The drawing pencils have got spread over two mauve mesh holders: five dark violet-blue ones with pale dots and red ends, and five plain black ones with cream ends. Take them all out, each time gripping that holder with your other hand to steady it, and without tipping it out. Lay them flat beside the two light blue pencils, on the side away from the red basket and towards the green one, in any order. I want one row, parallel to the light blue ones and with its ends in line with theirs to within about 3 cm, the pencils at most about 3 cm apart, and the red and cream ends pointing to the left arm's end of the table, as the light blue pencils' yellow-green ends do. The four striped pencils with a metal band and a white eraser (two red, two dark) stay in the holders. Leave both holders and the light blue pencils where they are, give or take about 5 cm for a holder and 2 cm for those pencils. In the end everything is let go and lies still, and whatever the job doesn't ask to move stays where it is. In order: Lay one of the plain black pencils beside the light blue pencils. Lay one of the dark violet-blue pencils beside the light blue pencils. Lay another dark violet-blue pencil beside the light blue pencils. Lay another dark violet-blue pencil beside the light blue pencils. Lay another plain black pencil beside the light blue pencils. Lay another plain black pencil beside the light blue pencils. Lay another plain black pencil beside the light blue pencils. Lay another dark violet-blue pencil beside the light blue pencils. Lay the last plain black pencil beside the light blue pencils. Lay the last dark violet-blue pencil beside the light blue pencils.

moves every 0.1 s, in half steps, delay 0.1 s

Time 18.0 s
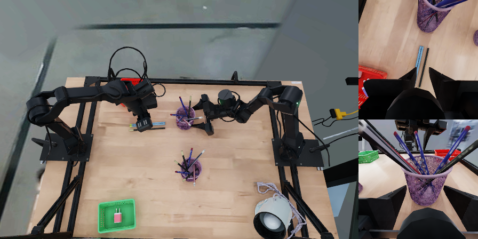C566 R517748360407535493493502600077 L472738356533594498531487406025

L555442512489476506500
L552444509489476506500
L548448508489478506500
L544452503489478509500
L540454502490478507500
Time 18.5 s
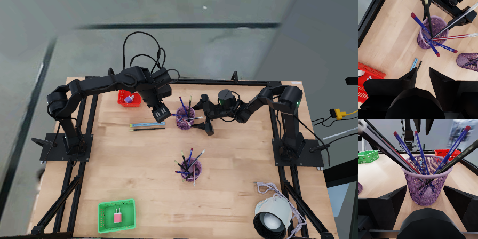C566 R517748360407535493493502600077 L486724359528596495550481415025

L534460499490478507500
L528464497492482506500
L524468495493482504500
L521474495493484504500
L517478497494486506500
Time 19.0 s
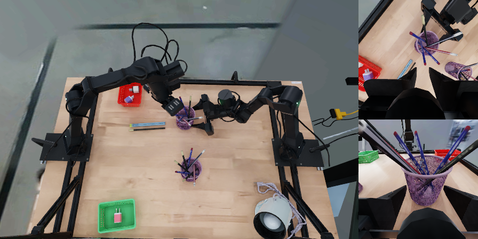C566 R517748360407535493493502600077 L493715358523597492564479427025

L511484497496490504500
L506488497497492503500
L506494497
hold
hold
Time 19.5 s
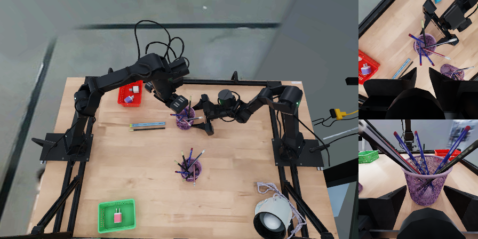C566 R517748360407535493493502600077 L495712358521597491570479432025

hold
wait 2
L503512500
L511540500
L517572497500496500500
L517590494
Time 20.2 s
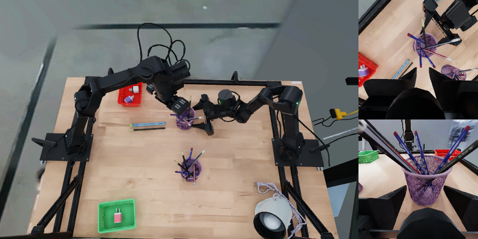C566 R517748360407535493493502600077 L497717357521597491570479432025

L510588493
L504560496501498499500
L500526497
hold
hold
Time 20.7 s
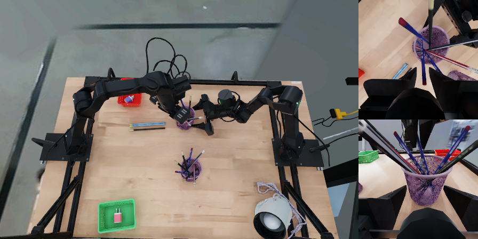C566 R517748360407535493493502600077 L498732356521597492572479433025

hold
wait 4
L500498500500500500475
L500498500500500500475
L500498500500500500487
L500500500500500500495
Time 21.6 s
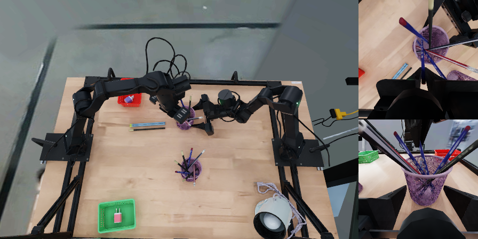C566 R517748360407535493493502600077 L498732356521597492572479433006

L500500500500500500495
L500500500500500500495
L489482492506506503495
L458442468520520508495
L420396445537536513495
L389374440547546518495
L383384451546544516495
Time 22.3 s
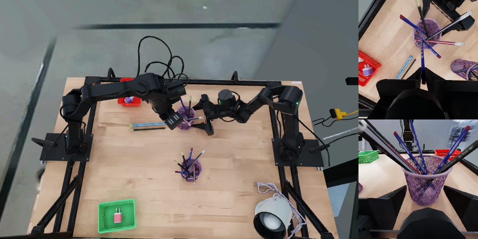C566 R517748360407535493493502600077 L488717349516599506560495420006

L415422473531530511495
L462468491513512504495
L492494500
hold
hold
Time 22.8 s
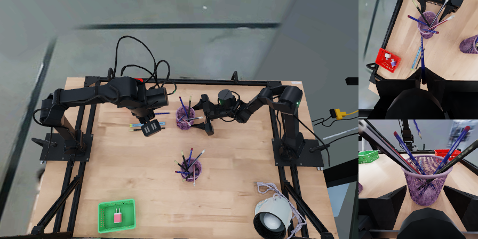C566 R517748360407535493493502600077 L474704344512597521545513411006

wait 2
L500502500500502500495
L499512501497504500495
L494524503496508499495
L493536504494514494495
L489544506494518492495
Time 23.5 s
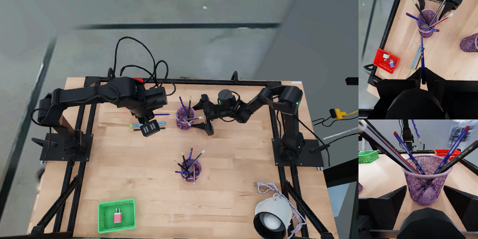C566 R517748360407535493493502600077 L473707344514597518542511410006

L486552506494520492495
L482558505493520490495
L479560505494522489495
L475564503496522487495
L475562500497522486495
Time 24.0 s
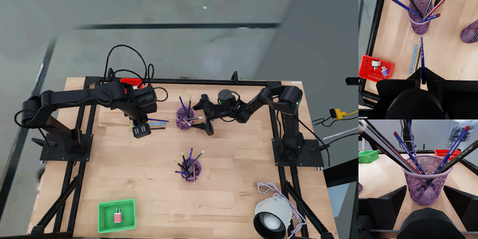C566 R517748360407535493493502600077 L469721346525596510526503404006

L472560498498522487495
L474554498498520487495
L476546496500516489495
L483532497500512492495
L489520497501508496495
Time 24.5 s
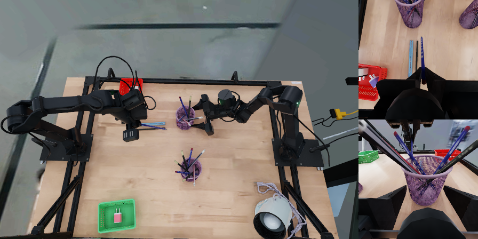C566 R517748360407535493493502600077 L462734345536593503510499401006

L496506499
hold
hold
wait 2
L497512500
L494538500
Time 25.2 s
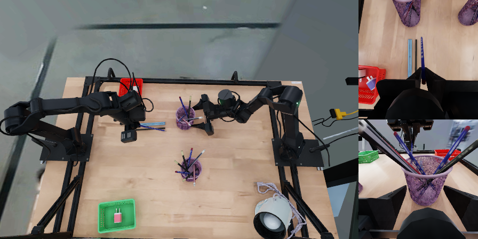C566 R517748360407535493493502600077 L461736345538592502508499400006

L486572500
L473592499
L466594495
L462584491
L472554492
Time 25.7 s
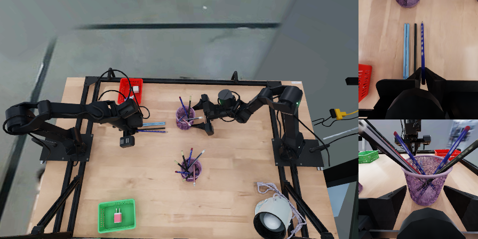C566 R517748360407535493493502600077 L456753345539592503508500400006

L484524496
L494508500
L497504500
hold
L497502497
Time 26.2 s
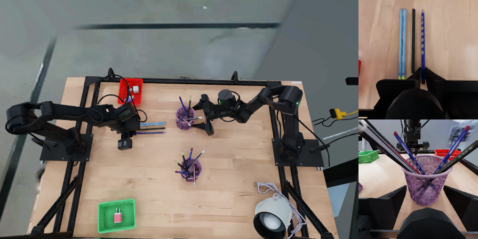C566 R517748360407535493493502600077 L454758344539592503508500400006

hold
L499504499
L499502499
hold
L499502499499500501520
L499502499499500501520
L499492499500500500516
L500482500
L500486500
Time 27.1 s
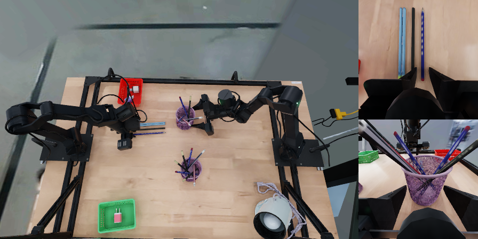C566 R517748360407535493493502600077 L453757344538592502508499400025

L501494501
hold
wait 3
L503498500499498501500
L509494503497494500500
L517486505494488500500
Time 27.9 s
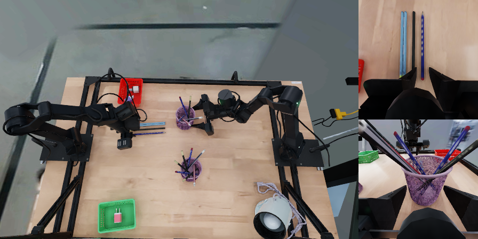C566 R517748360407535493493502600077 L454756344538592502508499400025

L526478508493482502500
L536470509490476502500
L543464511487470502500
L548460513487466502500
L551458513486464503500
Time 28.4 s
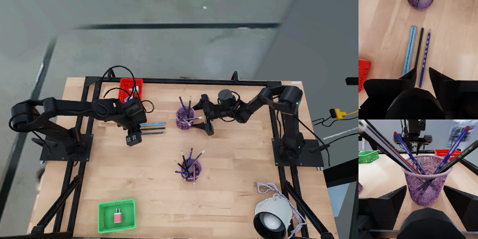C566 R517748360407535493493502600077 L462749346537593503528492404025

L557452513486460503500
L560450510483456503500
L560450507483456503500
L560452507484454502500
L560450507484452502500
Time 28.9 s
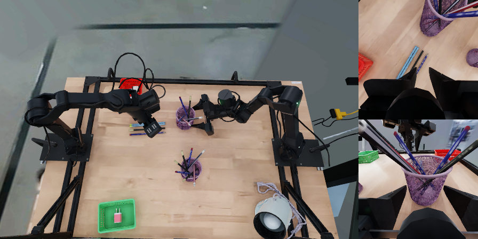C566 R517748360407535493493502600077 L476737349532595503560482422025

L558452503484452502500
L555454500484452502500
L554458499487454502500
L547462498487456502500
L542466496487458502500
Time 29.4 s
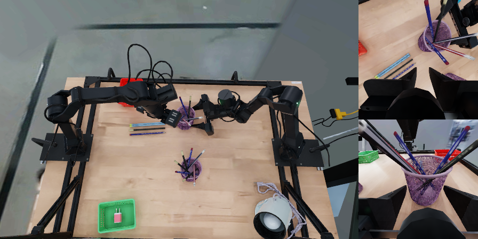C566 R517748360407535493493502600077 L491726350529596505586477455025

L538468495490460502500
L532472495490464502500
L527476495492466500500
L523482494494472500500
L517486497494478500500
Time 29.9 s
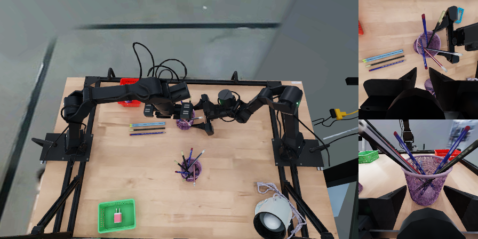C566 R517748360407535493493502600076 L499719348526596507596476486025

L511490497496484501500
L507494498497490500500
hold
hold
hold
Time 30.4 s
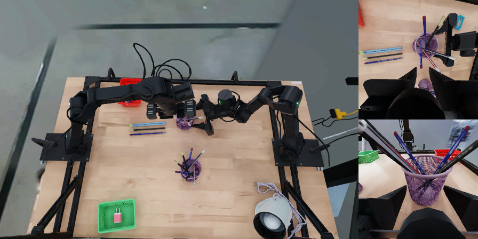C566 R517748360407535493493502600076 L502717348524597507597476497025

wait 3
L506518500
L516556504
L520590505
L514580503
L506540500
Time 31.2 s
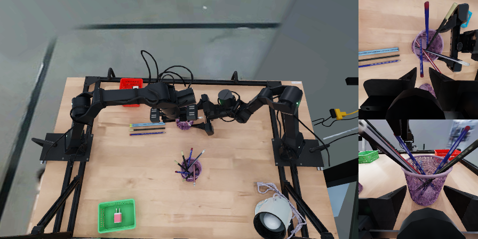C566 R517748360407535493493502600076 L504729349524597507597476497025

L503506500
hold
hold
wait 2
L499500501500500500475
L499502499499500501475
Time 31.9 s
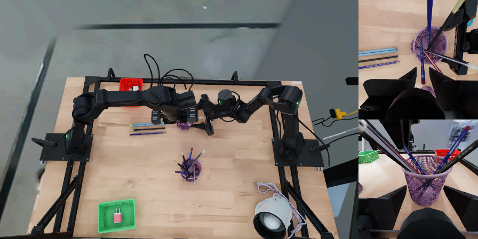C566 R517748360407535493493502600076 L505732349525597507597476497019

L500500500500500500487
L500500500500500500495
L500500500500500500495
L500500500500500500495
L491480486501506501495
L468434450507524501495
L435382415513544501495
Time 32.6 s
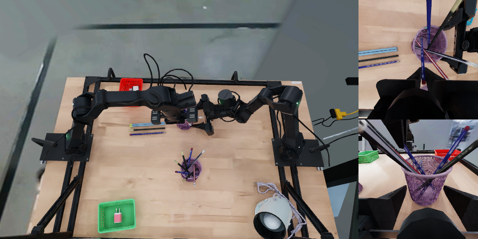C566 R517748360407535493493502600076 L504729346524597507597476494006

L403360396516554504495
L394376409516552504495
L420418445511536503495
L464466479504516501495
L491492497
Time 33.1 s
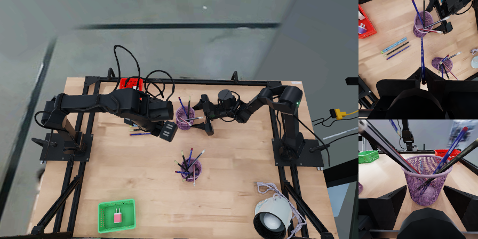C566 R517748360407535493493502600076 L484702327525597507588481456006

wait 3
L499502501
L497508506501506499495
L494514509504514499495
L490522513504522499495
L488528516507528498495
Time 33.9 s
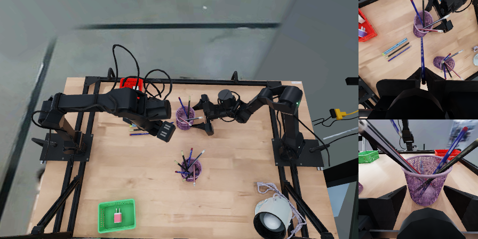C566 R517748360407535493493502600076 L483704328526596507585481450006

L483534520507534498495
L481540520510538498495
L475544523511542497495
L472550520514544497495
L471552522514544497495
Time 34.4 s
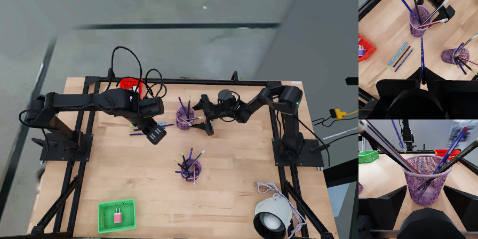C566 R517748360407535493493502600076 L477713333529595505564484425006

L468554519514546497495
L465552519513544496495
L463552515514542494495
L466550512515540495495
L469548509514536497495
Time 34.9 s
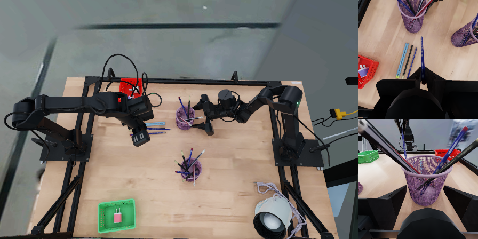C566 R517748360407535493493502600076 L469727338534594503532491405006

L470542508511530497495
L475534506510526496495
L482526505508520497495
L490514502504512499495
L496504501
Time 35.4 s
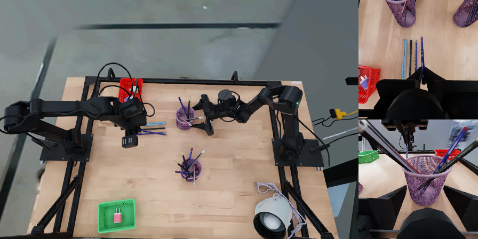C566 R517748360407535493493502600076 L462735340538593502509499400006

hold
hold
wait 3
L497512500
L493538502
L483572500
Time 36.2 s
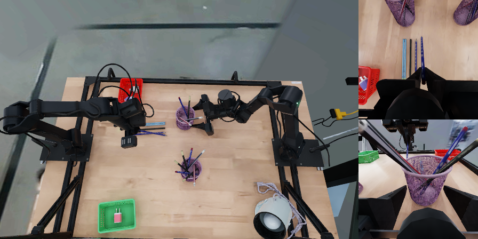C566 R517748360407535493493502600076 L462737340538592502508499400006

L474590498
L466594495
L463584492
L472554495
L484524496
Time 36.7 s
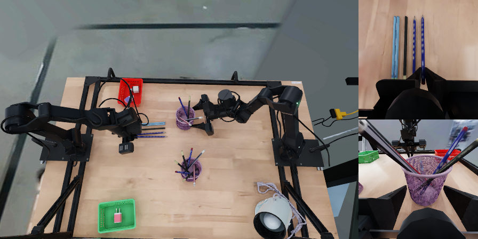C566 R517748360407535493493502600076 L455756339539592502508499400006

L496506499
hold
hold
hold
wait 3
L500500500501500501520
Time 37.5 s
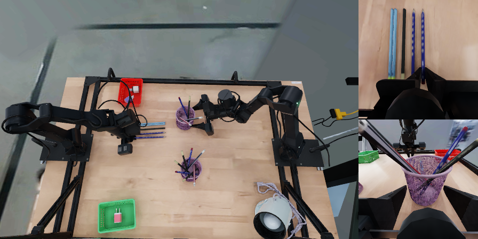C566 R517748360407535493493502600076 L454758339539592502508499400006

L500500500500500500520
L500490500500500500515
L501480501
L503484500
L504492501
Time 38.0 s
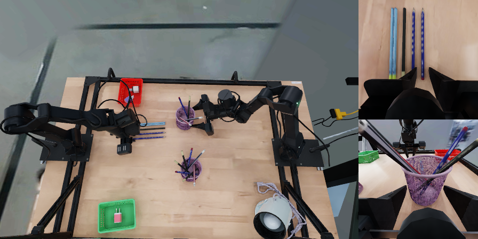C566 R517748360407535493493502600076 L453757338537593502508499400024

L504496501
L503496500
L504496501
L504498501
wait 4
L503496503
L510490507504506499500
L521482512508512500500
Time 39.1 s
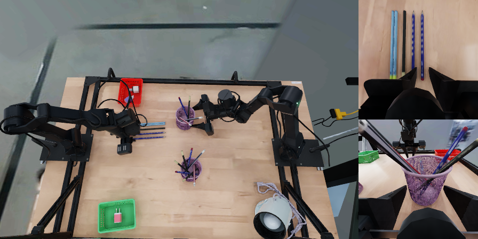C566 R517748360407535493493502600076 L454756338538593502507499400024

L531474516513518501500
L541468523517524503500
L550462529520528505500
L554456533523532505500
L560452536524536507500
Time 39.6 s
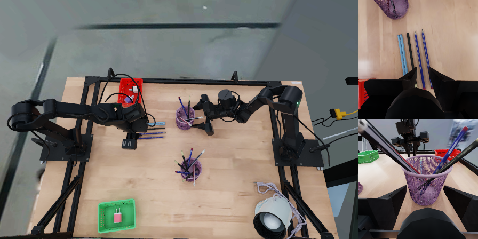C566 R517748360407535493493502600076 L463749344537593507488512401024

L563450538526538508500
L566448541527542509500
L566450541528544511500
L566450541528544511500
L564452540528544511500
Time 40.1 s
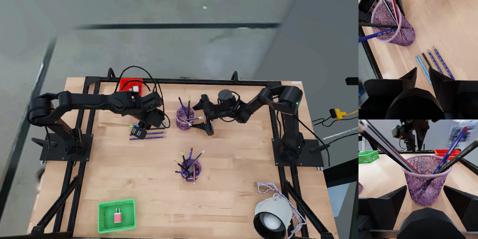C566 R517748360407535493493502600076 L479738354533593514453530417024

L560454541529544514500
L559456540527544515500
L556460537526542517500
L550464534524540515500
L543468533523538514500
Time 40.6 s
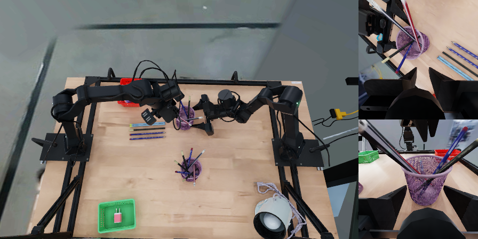C566 R517748360407535493493502600076 L494728363529593523423537448024

L537472528520534514500
L533476526519530512500
L526482522514526511500
L520484517511522508500
L513488513509516508500
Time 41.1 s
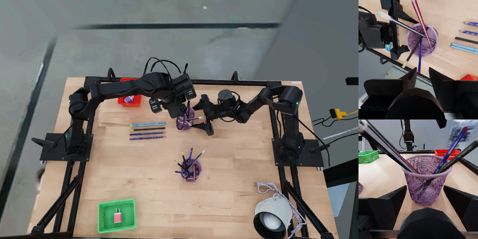C566 R517748360407535493493502600076 L503722370527592529409534477024

L509492508507508504500
L504496504
hold
hold
hold
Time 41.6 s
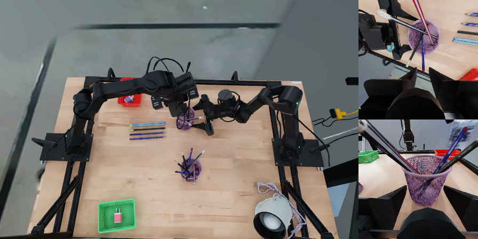C566 R517748360407535493493502600076 L504721371526592531407532483024

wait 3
L504520507499500499500
L514560520494496497500
L515572525494494497500
L507544513
L500510503
hold
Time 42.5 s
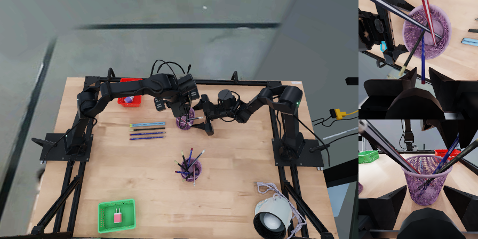C566 R517748360407535493493502600076 L506732374527592529408533480024

hold
hold
hold
L501500501500500500476
L500500500500500500476
L500500500500500500487
